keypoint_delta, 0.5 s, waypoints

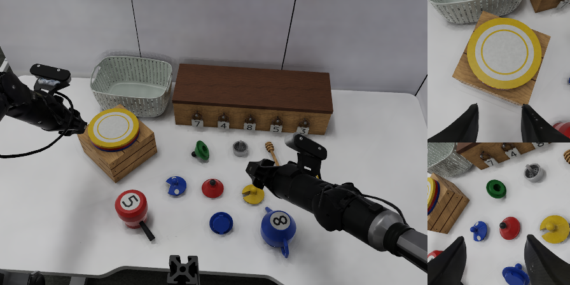R 97 698 463, -43 59 68, 81 58 1, 48. L -295 678 569, 25 87 43, 91 -6 -41, 33. Camera 891, 0 79 61, 100 0 0

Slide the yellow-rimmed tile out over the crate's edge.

R366557561484439506423463491 L496564636518503446539511463
